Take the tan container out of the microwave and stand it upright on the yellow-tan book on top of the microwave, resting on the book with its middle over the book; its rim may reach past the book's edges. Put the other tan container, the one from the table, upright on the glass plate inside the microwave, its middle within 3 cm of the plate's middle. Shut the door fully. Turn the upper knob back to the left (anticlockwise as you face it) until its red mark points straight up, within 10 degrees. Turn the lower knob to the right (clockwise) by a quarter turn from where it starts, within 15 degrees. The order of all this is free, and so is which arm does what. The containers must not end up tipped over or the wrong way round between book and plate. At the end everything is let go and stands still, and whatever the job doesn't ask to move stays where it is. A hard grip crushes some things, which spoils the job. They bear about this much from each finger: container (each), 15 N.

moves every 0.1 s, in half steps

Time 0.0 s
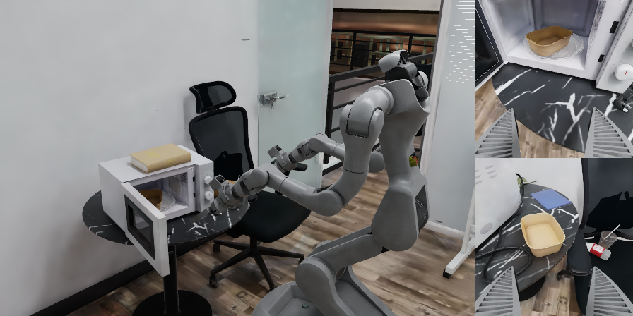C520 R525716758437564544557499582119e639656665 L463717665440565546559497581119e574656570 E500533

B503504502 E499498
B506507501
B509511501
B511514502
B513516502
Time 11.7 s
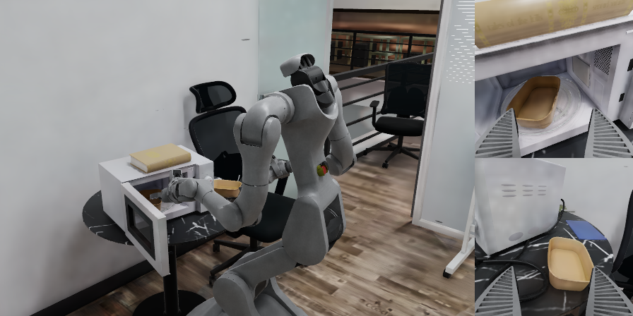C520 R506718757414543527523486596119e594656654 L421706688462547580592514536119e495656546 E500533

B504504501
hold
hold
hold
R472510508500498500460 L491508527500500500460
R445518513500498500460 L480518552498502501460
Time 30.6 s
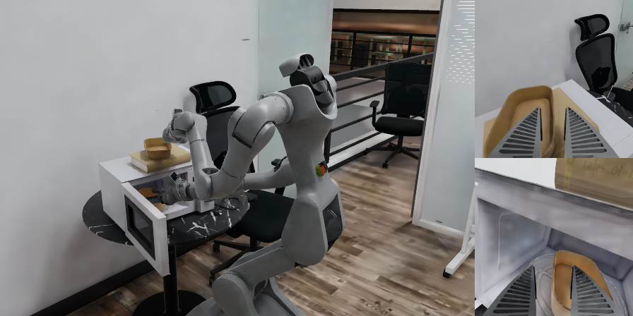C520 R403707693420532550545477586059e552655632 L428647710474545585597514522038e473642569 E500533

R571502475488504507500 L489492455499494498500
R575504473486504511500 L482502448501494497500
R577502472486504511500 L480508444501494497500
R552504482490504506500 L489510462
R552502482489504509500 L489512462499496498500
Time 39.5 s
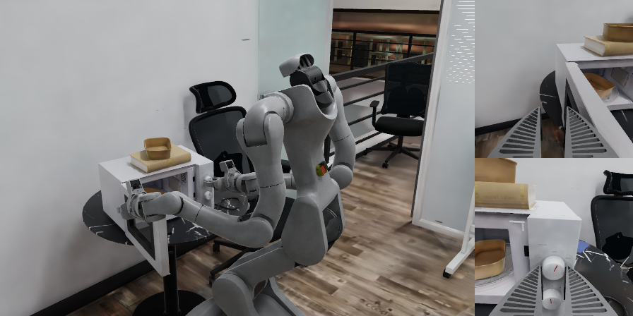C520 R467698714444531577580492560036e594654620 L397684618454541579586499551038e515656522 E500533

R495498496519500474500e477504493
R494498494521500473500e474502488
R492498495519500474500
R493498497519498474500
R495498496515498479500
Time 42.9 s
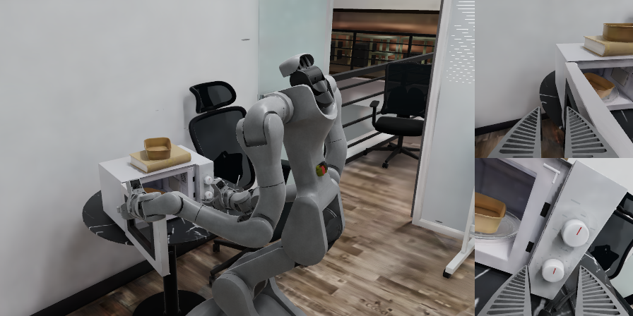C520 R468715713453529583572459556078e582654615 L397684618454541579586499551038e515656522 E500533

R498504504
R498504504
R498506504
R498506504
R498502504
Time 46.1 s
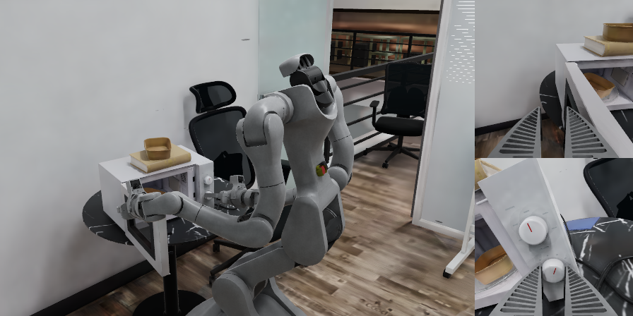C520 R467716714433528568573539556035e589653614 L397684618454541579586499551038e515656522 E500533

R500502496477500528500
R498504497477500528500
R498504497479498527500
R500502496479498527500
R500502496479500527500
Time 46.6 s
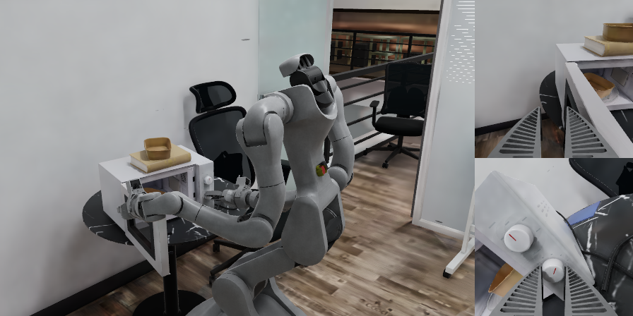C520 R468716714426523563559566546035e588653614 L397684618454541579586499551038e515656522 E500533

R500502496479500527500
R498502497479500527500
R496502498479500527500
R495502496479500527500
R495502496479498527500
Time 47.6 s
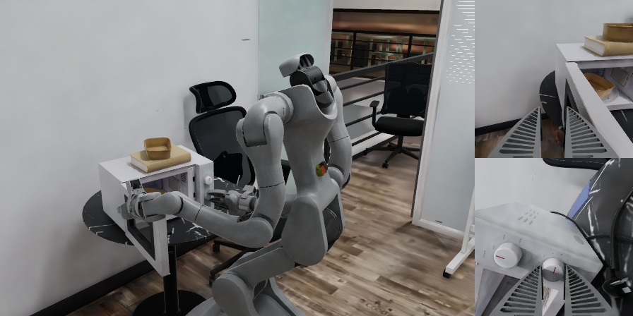C520 R468716714420511559531592524035e585654616 L397684618454541579586499551038e515656522 E500533

R493500497
R493500497
R495498496
R495498496
R493500497
R493500497
R495498496
R495498496
R493500497
R495500496
R495498496498498501540 L526500515501498502468
R495498496498498501540 L552500527501498502468
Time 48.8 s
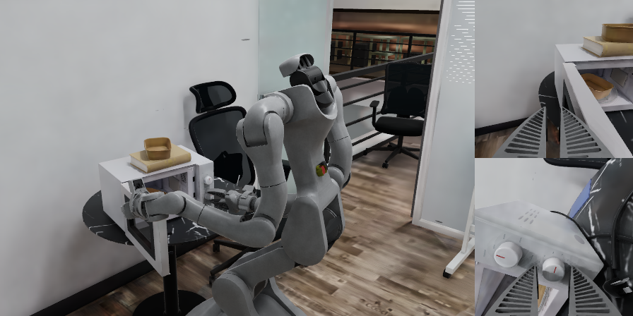C520 R468716714420511558530592524061e586654616 L400684620453540579586500551010e518656523 E500533

R496500498500500500528 L564500531501498502486
R500502496500500500510 L563500534500496500506
R502500496500500500505 L563500537500496500506
L560502536502498499506
R514498484 L556504538502498499505
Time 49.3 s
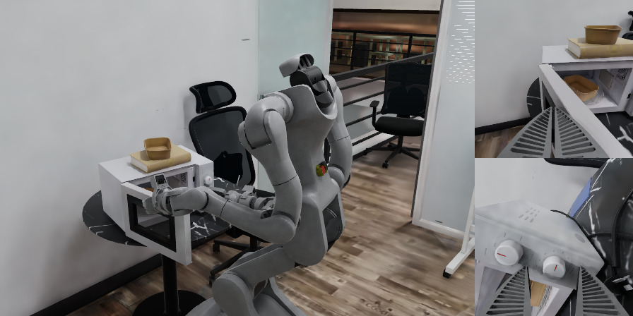C520 R468716712419511558530592524079e587654616 L415684630451539578585500553001e532655526 E500533

R524498471 L554500546501496502505
R530500465 L553500547501496502505e532490494
R542482472 L547500549503496501505e519494493
R550464478 L541502552500498500505
R554460481 L540498557500498500505
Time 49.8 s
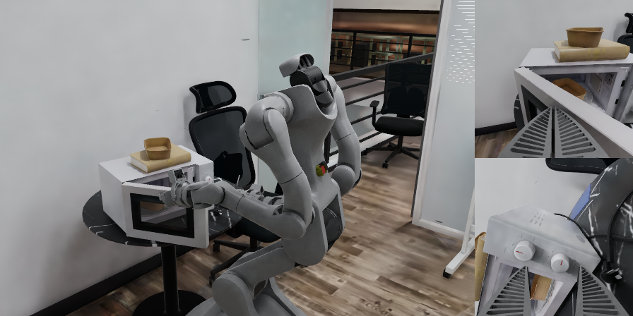C520 R477710707420510559530592524079e595650610 L427683644448537577583500556001e539654528 E500533

R551458480 L531500558501498502505
R553454484 L525504560500496500505e491506515
R554454488 L523502564500496500505e482508516
R536476494e542478493 L514502538500500500505e479506504
R515496498 L506502541500500500505
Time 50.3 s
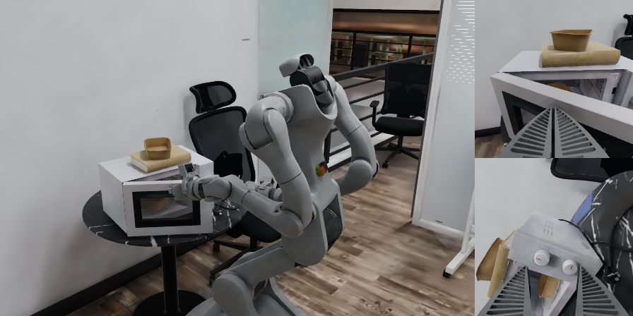C520 R486701704419511558530592524079e608643606 L433683658446536576582500558001e537655532 E500533

R504502500e506498501 L502502529500498500505e475508506
L502500541500498500505
Re502498499 L502504529500500500505e474506507
L503500538501500502505
L500502557499498503505
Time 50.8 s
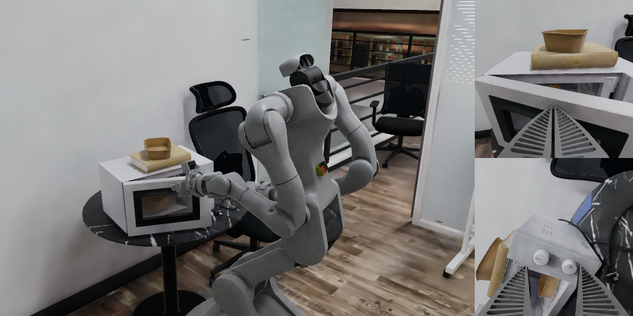C520 R487701704419511558530592524079e608643606 L434684668445536576581500559001e532657535 E500533

Re502498499 L498496543501498502505e472508524
L495492541501498502505
L493500546500498500505
L497500537500500500506
L495498529500500500506e473504517
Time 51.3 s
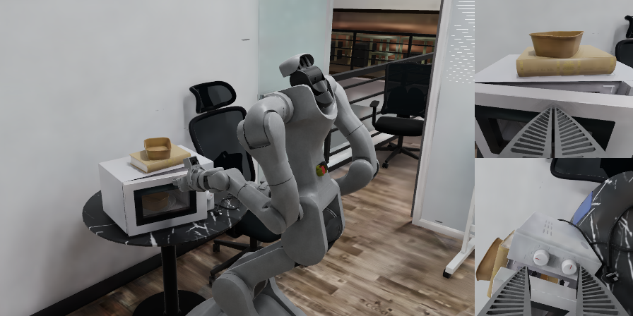C520 R487701704419511558530592524079e608643606 L434683678444535575580499560001e527658543 E500533

L493500530498498501505e470504516
L495500529498500501505
L496500524500500500505
L496500521500500500505
L500498519500500500505
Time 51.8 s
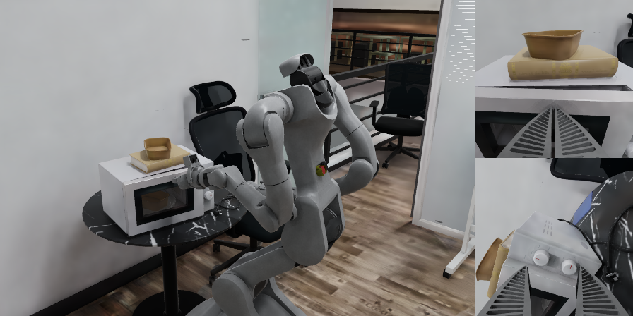C520 R487701704419511558530592524079e608643606 L433683684443535575580500560001e522659546 E500533

L498496515501500502505e478502502
L497498514501500502505e476502499
L495498510501500502505
L497496511500500500505
L498496513500500500505
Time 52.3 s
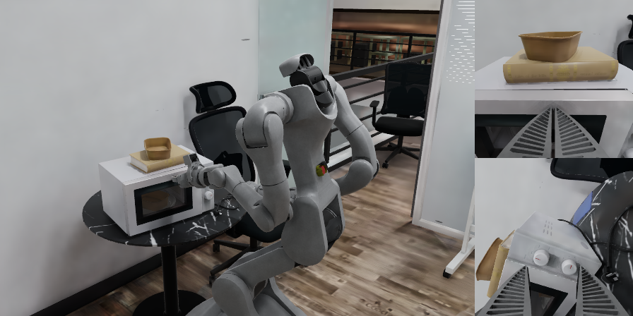C520 R487701704419511558530592524079e608643606 L432683687443534575579500561001e519659547 E500533

L501498509500500500505
L499500503500500500505e487500498
L498498501500500500505e488500496
L498500501500500500505
L500500500500500500505
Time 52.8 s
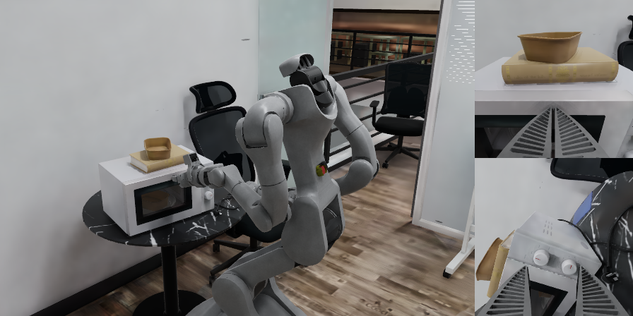C520 R487701704419511558530592524079e608643606 L432683687443534575579500561001e519659547 E500533

L501500502500500500505
L501500502500500500505
L500500500500500500505
L500500500500500500505
L523470469500500500540
L546438441500500500540
L534462453498500501540
L512498481497500499523
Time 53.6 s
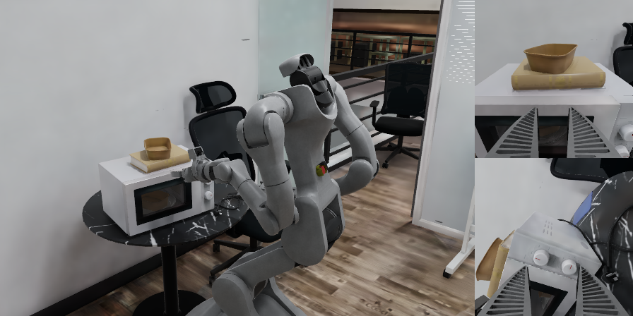C520 R487701704419511558530592524079e608643606 L437674681443533575579500561048e523659542 E500533

L501508494497500499512
hold
hold
hold
hold
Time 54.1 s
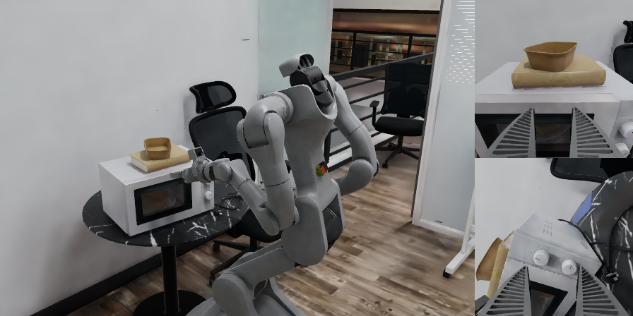C520 R487701704419511558530592524079e608643606 L438675680443534575579500561059e523659542 E500533

hold
hold
hold
hold
hold
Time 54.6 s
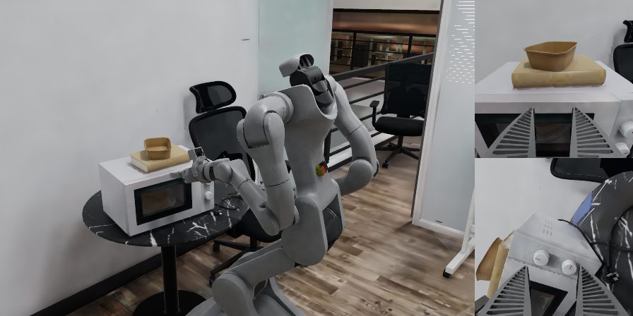C520 R487701704419511558530592524079e608643606 L438675680443534574579500561059e523659542 E500533

hold
hold
hold
hold
hold
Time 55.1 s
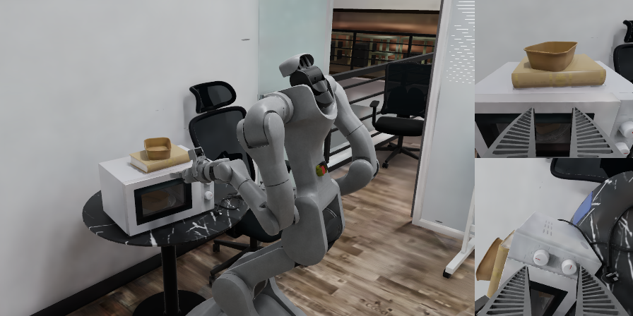C520 R487701704419511558530592524079e608643606 L438675680443534574579500561059e523659542 E500533

done
